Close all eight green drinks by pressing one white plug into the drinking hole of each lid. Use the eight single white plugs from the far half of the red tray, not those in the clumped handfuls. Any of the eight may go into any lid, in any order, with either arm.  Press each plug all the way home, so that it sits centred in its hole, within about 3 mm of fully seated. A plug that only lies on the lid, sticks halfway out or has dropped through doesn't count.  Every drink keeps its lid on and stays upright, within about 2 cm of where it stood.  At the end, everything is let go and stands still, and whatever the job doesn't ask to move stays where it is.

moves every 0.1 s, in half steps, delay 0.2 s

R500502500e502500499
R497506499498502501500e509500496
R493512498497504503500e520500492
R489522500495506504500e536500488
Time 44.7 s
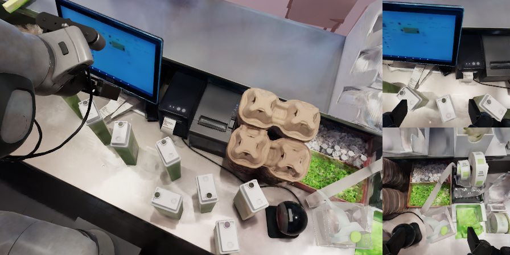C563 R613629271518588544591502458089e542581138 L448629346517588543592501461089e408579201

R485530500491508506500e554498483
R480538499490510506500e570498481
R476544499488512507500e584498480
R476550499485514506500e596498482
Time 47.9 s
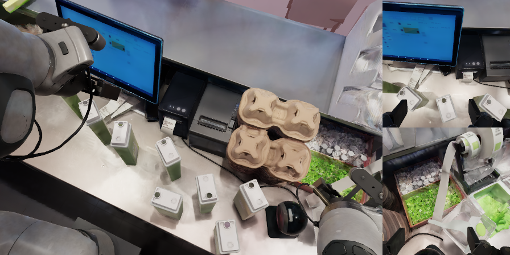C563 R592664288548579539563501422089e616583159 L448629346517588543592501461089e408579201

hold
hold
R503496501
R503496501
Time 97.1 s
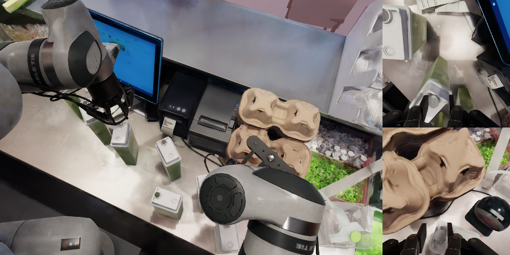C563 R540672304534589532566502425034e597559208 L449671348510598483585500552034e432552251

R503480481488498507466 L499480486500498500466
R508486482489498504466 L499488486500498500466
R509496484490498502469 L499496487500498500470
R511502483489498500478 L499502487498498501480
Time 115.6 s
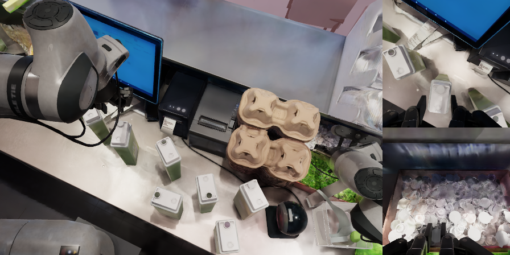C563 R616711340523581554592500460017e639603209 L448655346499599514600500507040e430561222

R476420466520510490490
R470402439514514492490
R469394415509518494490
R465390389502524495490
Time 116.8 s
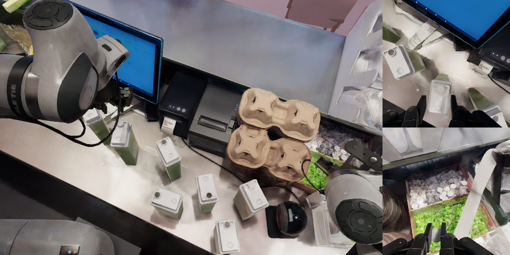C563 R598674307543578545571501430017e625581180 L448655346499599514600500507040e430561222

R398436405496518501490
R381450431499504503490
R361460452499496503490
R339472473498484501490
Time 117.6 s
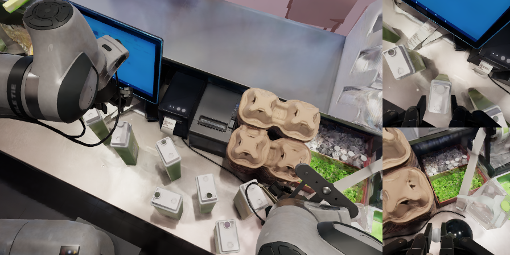C563 R555661290539581544573502432017e618573188 L448655346499599514600500507040e430561222

R327502536498466494490
R340506537498470494490
R353512536496472495490
R375516532497476497490
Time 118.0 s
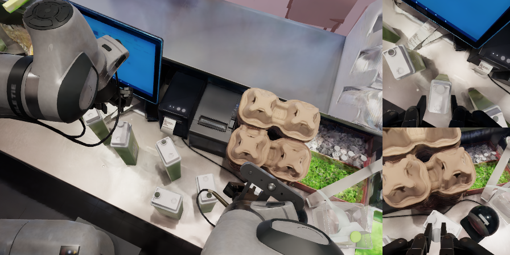C563 R530661294531580551584502446017e607564202 L448655346499599514600500507040e430561222

R391518530497480497490
R413518524497482497490
R426518520495486498490
R446522515496488500490
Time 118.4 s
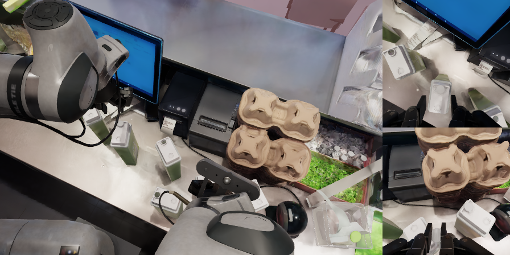C563 R516662297527580554589501454017e595559208 L448655346499599514600500507040e430561222

R459526512496490500490
R474528506496492500490
R483528505496494500490
R486526503496496500490
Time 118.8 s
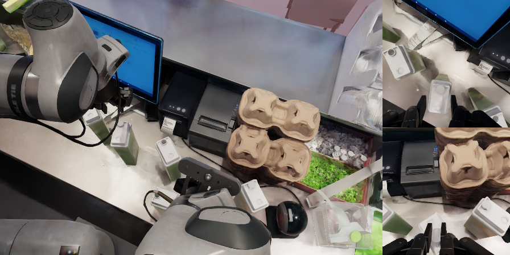C563 R510664299525580555590501457017e587556210 L448655346499599514600500507040e430561222

R488522503
R487516501
R487512501
R487508501
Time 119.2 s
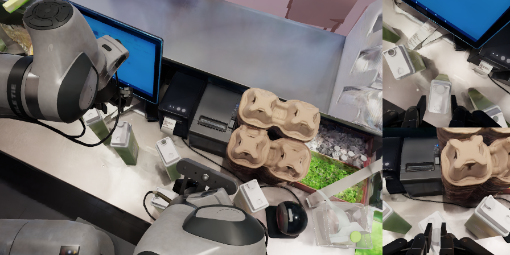C563 R510667299526580554591499458017e585555211 L448655346499599514600500507040e430561222

R489508500
R489508500
R491508499
R496506500
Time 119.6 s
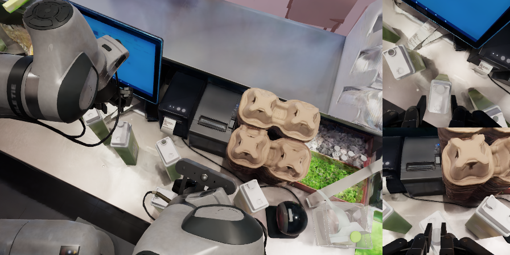C563 R509667299525580554591500458017e584555211 L448655346499599514600500507040e430561222

hold
hold
hold
hold
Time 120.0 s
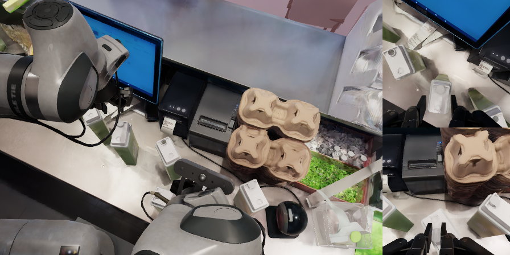C563 R509668299525581554591500458017e582555211 L448655347499599514600500507040e430561222

hold
hold
hold
hold
hold
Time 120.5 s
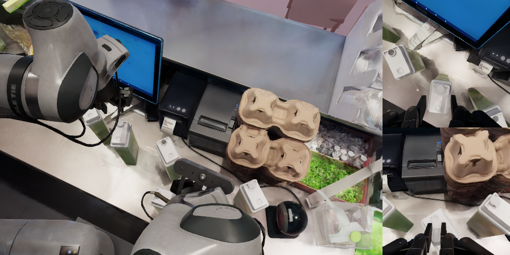C563 R509668299525581554591500459017e582555211 L448655347499599514600500507040e430561222

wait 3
R502502506
R507504512
R509512518
R511518523
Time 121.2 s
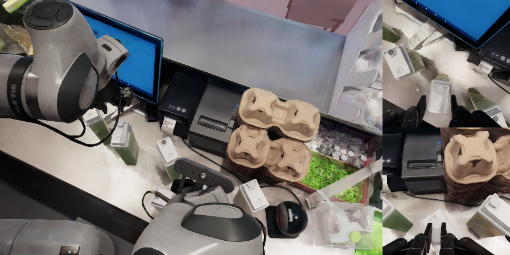C563 R509668300524581553591500459017e582555211 L448655347499599514600500507040e430561222

R511524522
R507526519
R504524516
R503522514
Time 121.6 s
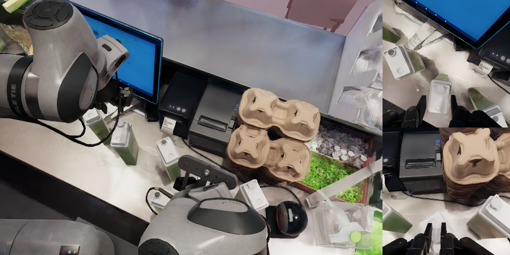C563 R510671301524582552591500458017e581555211 L448655347499599514600500507040e430561222

R503516512
R503512512
R501508513
R501506513
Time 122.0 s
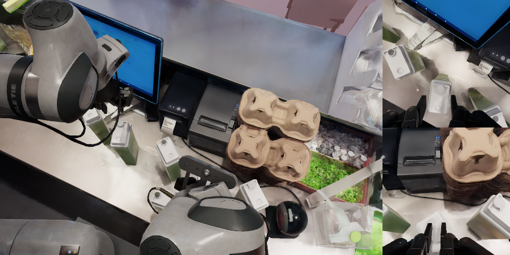C563 R511673301524582552591499459017e578554211 L448655347499599514600500507040e430561222

R500504511506500500517
R500502511506500500517
R502502510506500500517
R502502510506500500510
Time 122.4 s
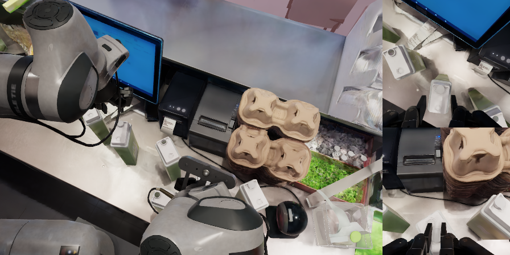C563 R511674301524582552591499459025e578554211 L448655347499599514600500507040e430561222

R501502508
R500502504
hold
hold
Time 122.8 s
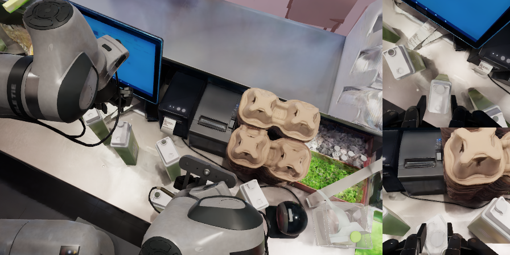C563 R511674303524581554591500459034e577554211 L448655347499599514600500507040e430561222

R497502497
R497500497
hold
hold
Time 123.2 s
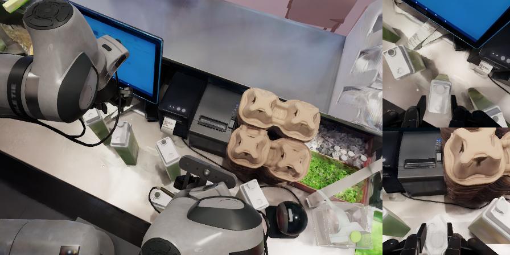C563 R511674303524581554591500459034e577554212 L448655347499599514600500507040e430561222

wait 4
R502492499
R502484499
R502468499
R502452499
R517440493499504498500
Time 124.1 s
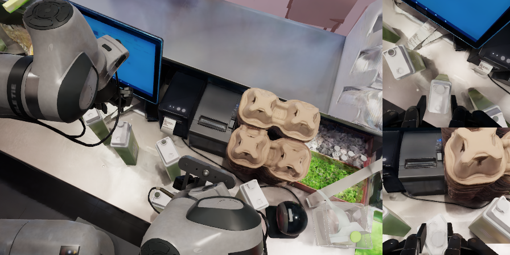C563 R510673303524581554591500459034e578554212 L448655347499599514600500507040e430561222

R529436486497506499500
R559446475497510497500
R586456466495516498500
R621468457495522498500
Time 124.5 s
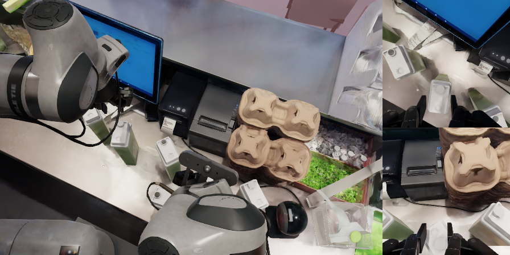C563 R512667304525579555590502456034e584555210 L448655347499599514600500507040e430561222

R642478446494526500500
R665482438494530502500
R679482432496534501500
R688482431499536503500
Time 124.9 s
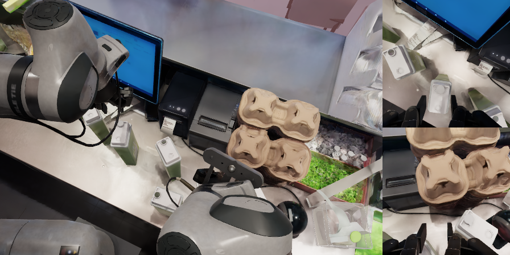C563 R529664301534580550583499445034e596559205 L448655347499599514600500507040e430561222

R691480429501538502500
R692482436503536501500
R690486443503532501500
R682500465504522499500
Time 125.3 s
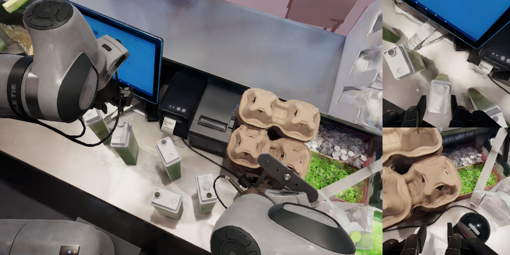C563 R556663294543580541570499428034e612568192 L448655347499599514600500507040e430561222

R675514485504512499500
R659538517503498497500
R642556543501488497500
R618574570500478500500 L505500496
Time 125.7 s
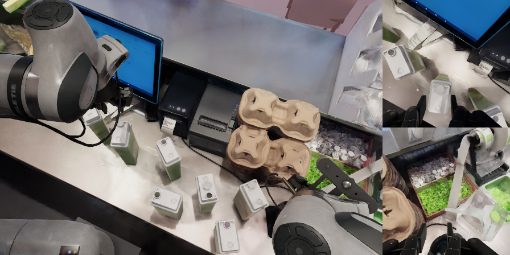C563 R583664293549578538562500421034e620577177 L448655347499599514600500507040e430561222

R603582588499476498500 L512500491
R593586605499476496500 L523502482
R585586619498478494500 L534502472498502501500
R570580625498478490500 L550504459
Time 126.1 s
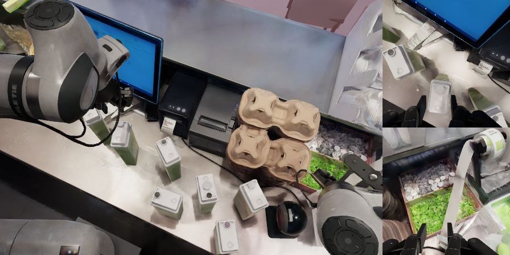C563 R599676304543578545569503428034e624581178 L449655346499599514600500506040e430561221

R560572627500478489500 L565504447
R552562621502476488500 L583504431501500497500
R545558615506474489500 L593506420
R539552605509474490500 L606510405501502497500
